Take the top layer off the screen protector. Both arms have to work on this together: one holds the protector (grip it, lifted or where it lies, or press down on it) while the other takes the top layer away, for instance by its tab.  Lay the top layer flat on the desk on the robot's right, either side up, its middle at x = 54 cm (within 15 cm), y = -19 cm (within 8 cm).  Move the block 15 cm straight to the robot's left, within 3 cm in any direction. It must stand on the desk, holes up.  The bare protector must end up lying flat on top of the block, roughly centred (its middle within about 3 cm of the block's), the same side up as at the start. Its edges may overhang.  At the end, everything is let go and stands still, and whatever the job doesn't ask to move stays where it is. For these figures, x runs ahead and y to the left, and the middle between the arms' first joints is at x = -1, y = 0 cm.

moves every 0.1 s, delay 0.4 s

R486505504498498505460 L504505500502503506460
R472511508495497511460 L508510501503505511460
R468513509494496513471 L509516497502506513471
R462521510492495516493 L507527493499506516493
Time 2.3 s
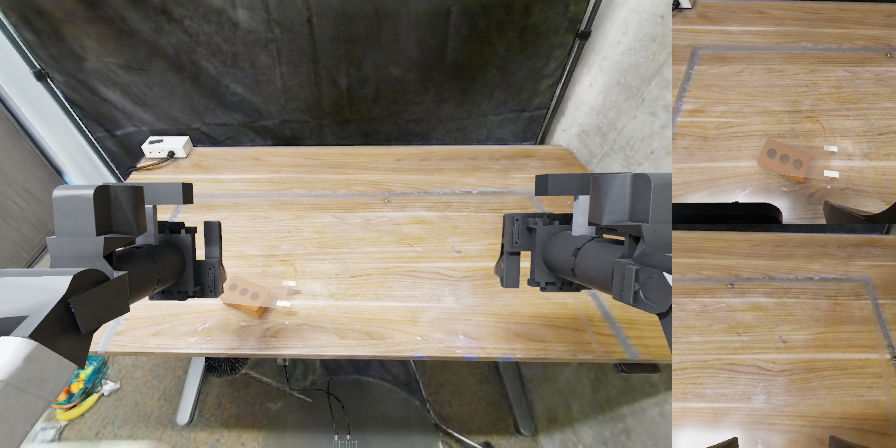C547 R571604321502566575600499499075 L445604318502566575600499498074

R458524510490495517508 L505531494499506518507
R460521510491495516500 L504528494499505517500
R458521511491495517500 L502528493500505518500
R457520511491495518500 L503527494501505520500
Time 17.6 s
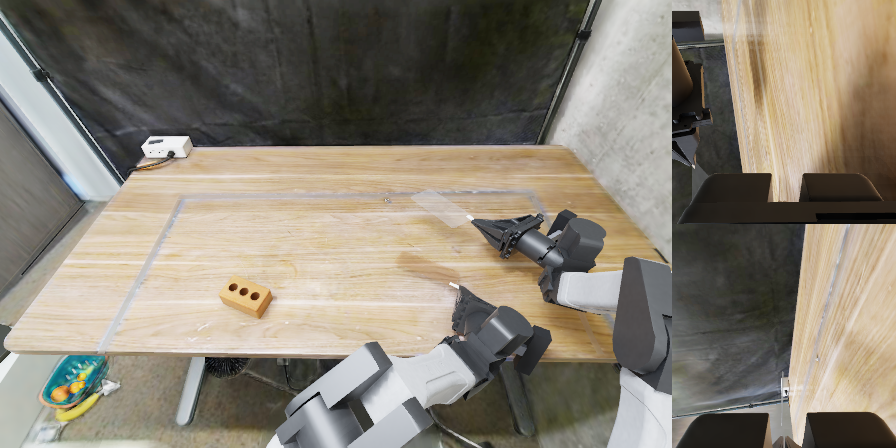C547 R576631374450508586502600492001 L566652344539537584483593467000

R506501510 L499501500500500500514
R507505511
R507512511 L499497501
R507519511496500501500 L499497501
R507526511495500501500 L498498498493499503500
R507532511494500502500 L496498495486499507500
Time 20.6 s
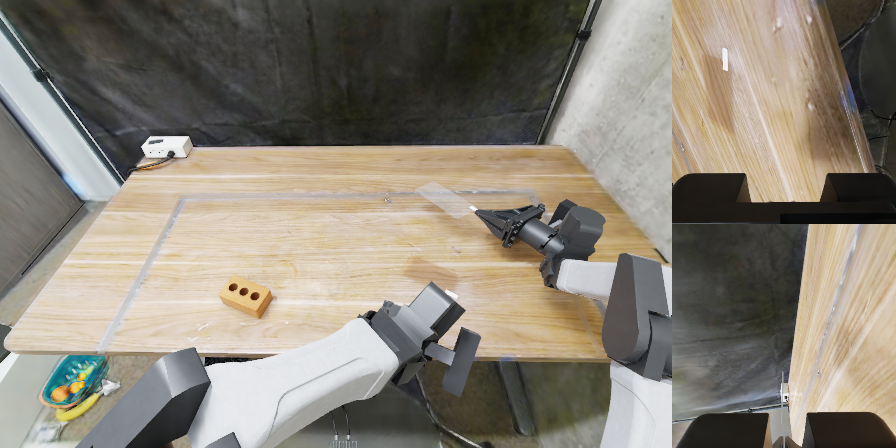C547 R580631382450508586502600492001 L519642324523580556465560428016

L468487506496502501500
L461486508495501501500
L470484508498501500500
L471483509498502500500
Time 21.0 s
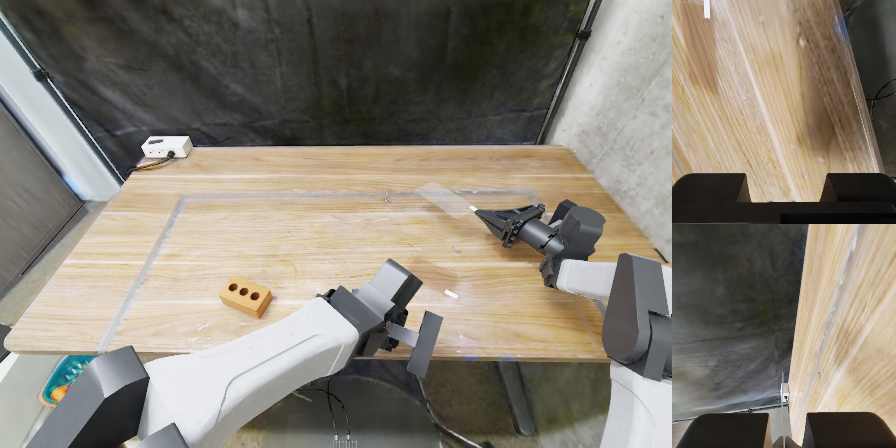C547 R580631382450508586502600492001 L505640327518585550464553423016

L469483509497502500500
L464482511496502501500
L474478514
L476474518502502499500
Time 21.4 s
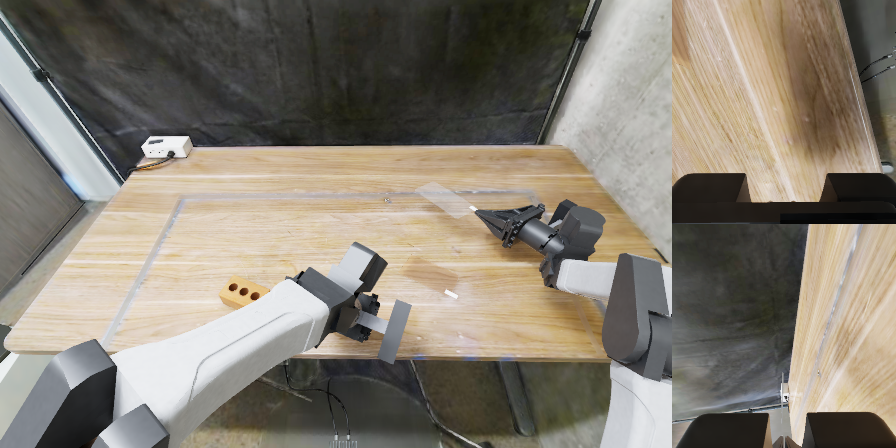C547 R580631382450508586502600492001 L493642329513590542463544418016

L473475518500503499500
L466477519499502500500
L474479518
L475483517500502501500
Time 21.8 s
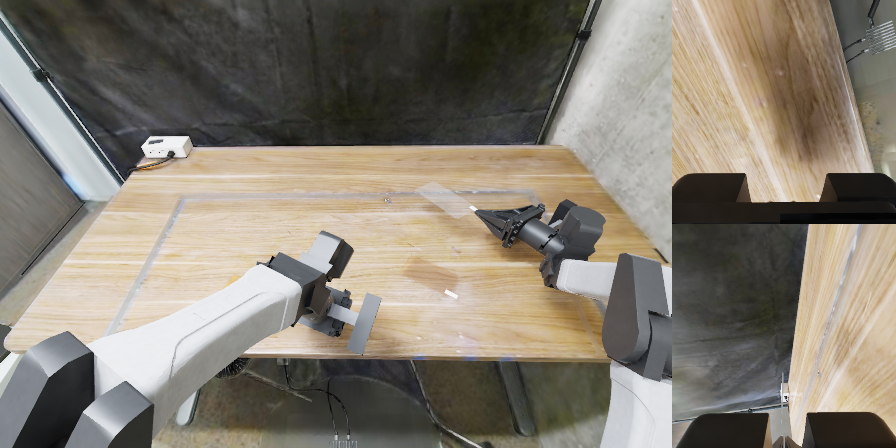C547 R580631382450508586502600492001 L481643329508594532462533414016

L471487515497503502500
L467488518496502502500
L471490517
L477490516500502502500
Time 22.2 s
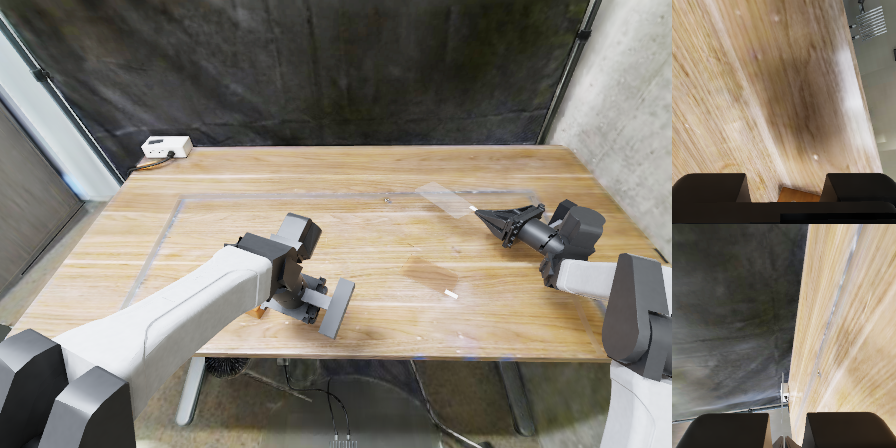C547 R580631382450508586502600492001 L469641332506596527462528412016

L481490513499503502500
L482490514
L482490514501501501500
L485490512501501501500
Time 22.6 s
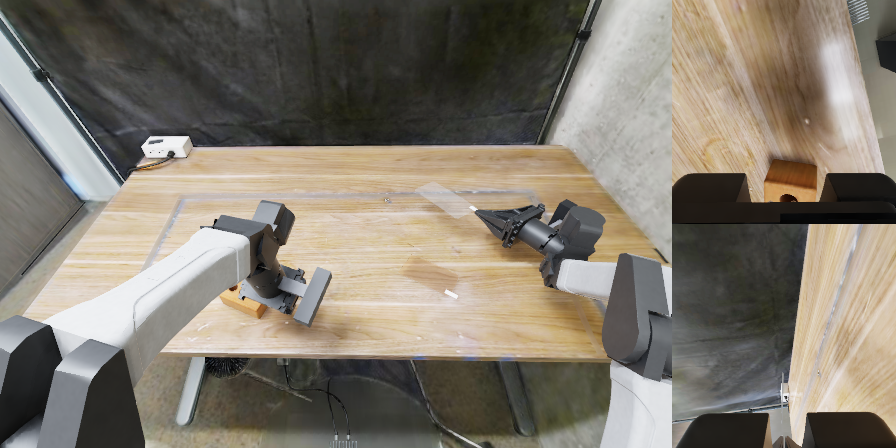C547 R580631382450508586502600492001 L459640334503598520462520410016

L488490511501501501500
L490490510
L490491510501501501500
L490491509
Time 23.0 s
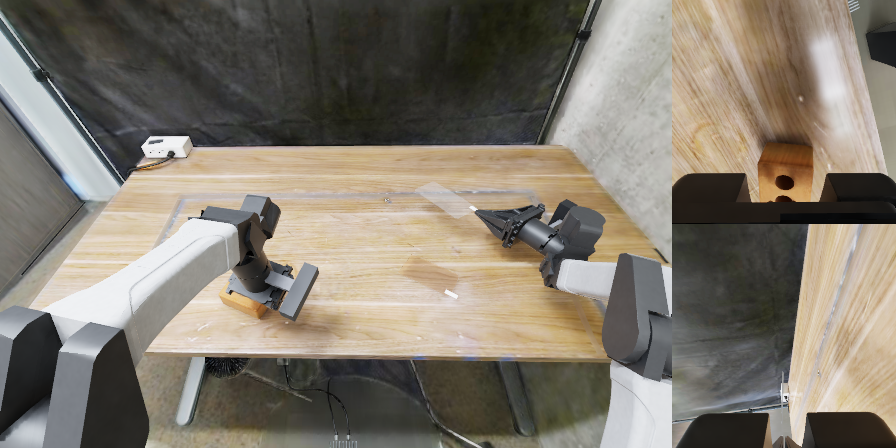C547 R580631382450508586502600492001 L453640336501599516461515409016

L489491510
L491490509
L494490508
L497490508
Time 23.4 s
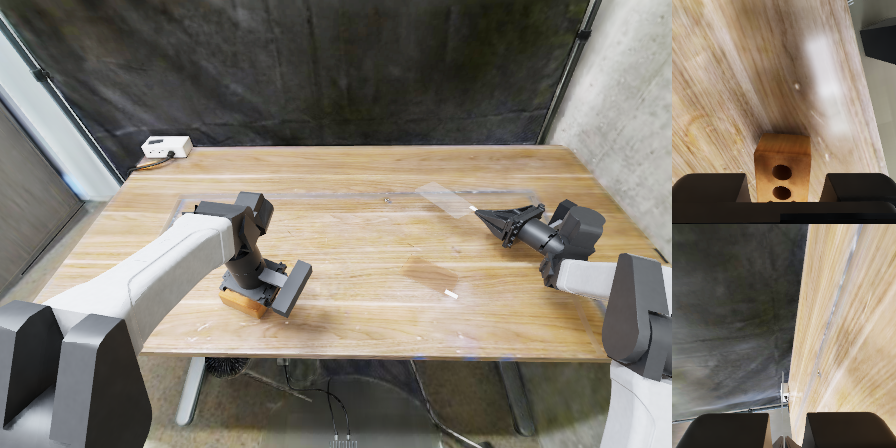C547 R580631382450508586502600492001 L450640337501599513460513409016

L498491507
L498491507
L498491507
L498492506
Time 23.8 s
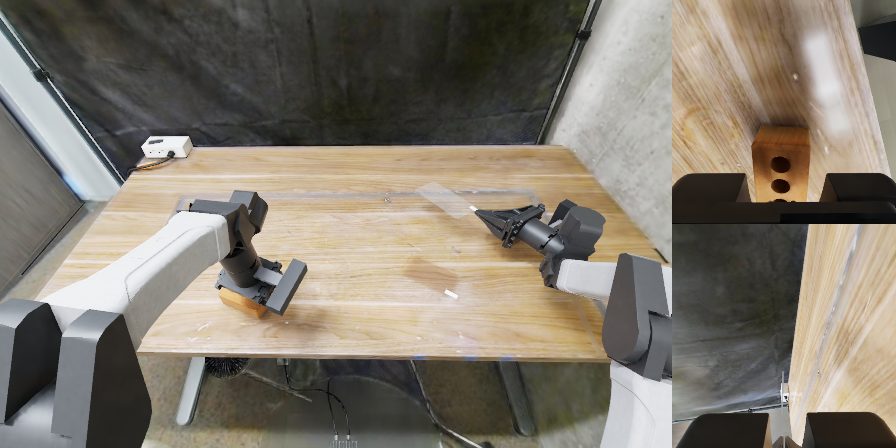C547 R580631382450508586502600492001 L448640337500599513459512409016

L499495503
L499497501
hold
hold
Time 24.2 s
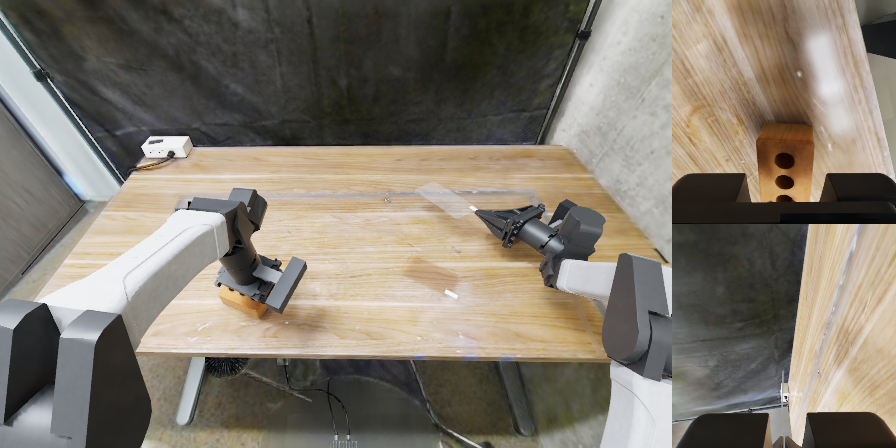C547 R580631382450508586502600492001 L448639339500599515459513410016

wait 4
L500504500496500500540
L500510500493500501540
L500516502492500501540
L500522500490500500522
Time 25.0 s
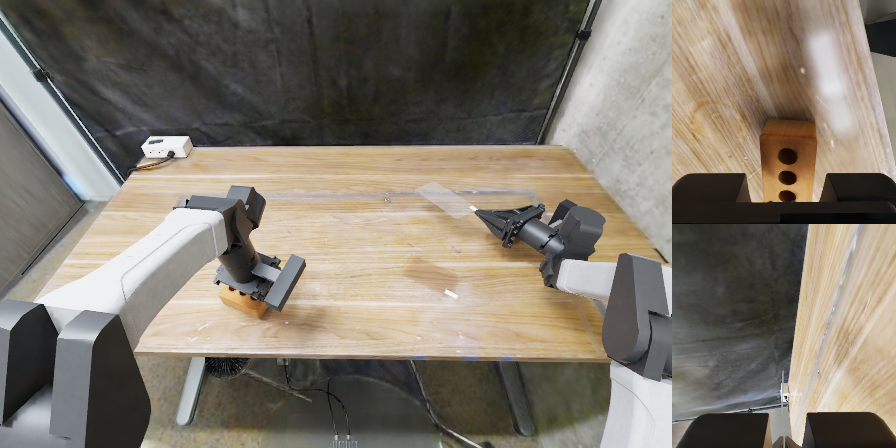C547 R580631382450508586502600492001 L448638339500599515459514410016

L500525499491500500509
L500524501494500500500
L501522500495500500500
L501520500496500500500
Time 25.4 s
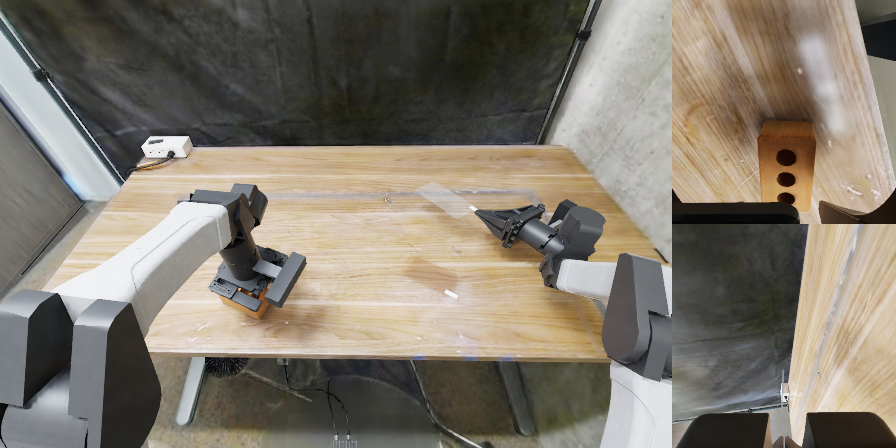C547 R580631382450508586502600492001 L447640339500600509459508409069

L502517501
L502516501
L501515500498500499500
L501518498496500500500
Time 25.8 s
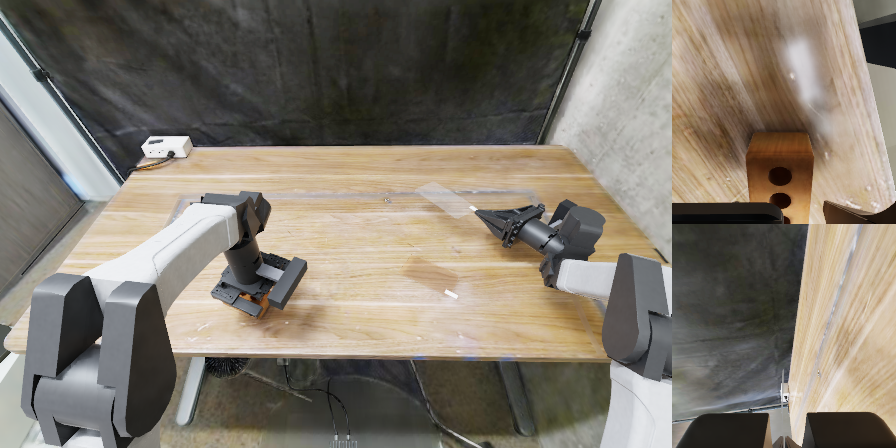C547 R580631382450508586502600492001 L447646339499600501459501409073

L501520496496500500500
L501518497496500500500
L501513497
L501511497
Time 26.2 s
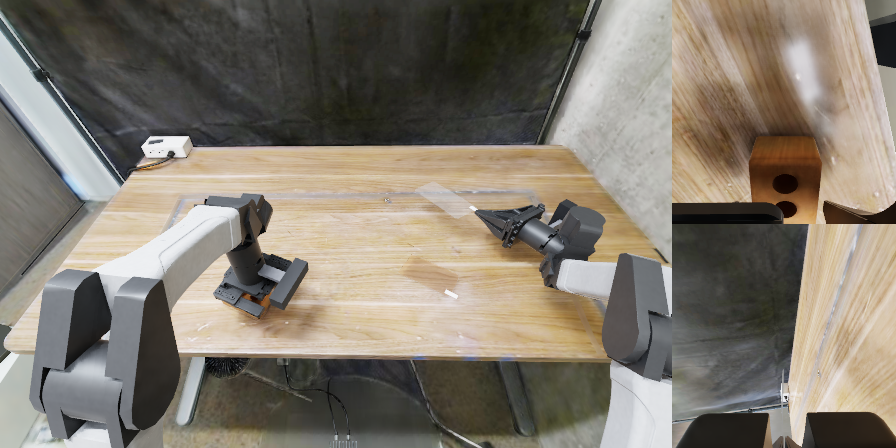C547 R580631382450508586502600492001 L447648340499600501459501409073

L501510497
L501509497
L500509497
L500508497
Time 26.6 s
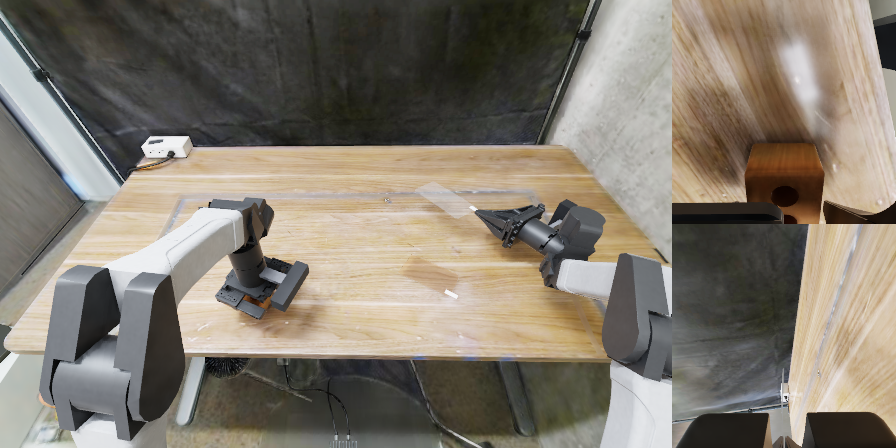C547 R580631382450508586502600492001 L447651339499600499459499409073

L500506497
L500505497
L500504497
L500504496
L500503497
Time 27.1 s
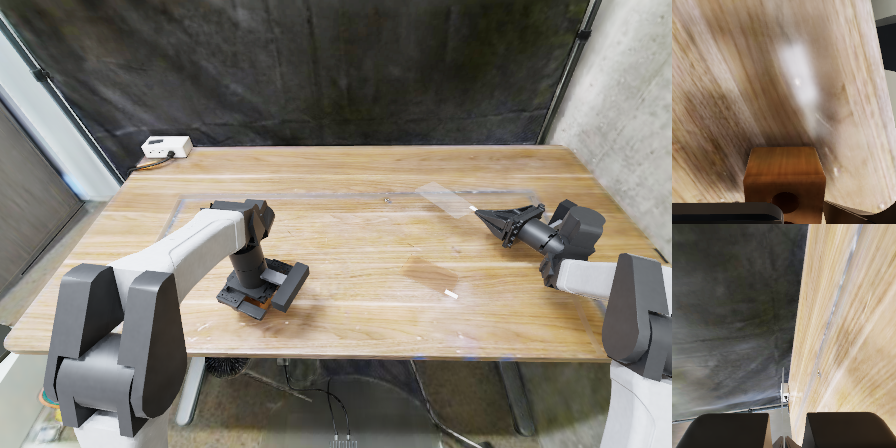C547 R580631382450508586502600492001 L447652339499600498459498409073

L500501498
hold
hold
R486500496500498500500 L500500500500500500472
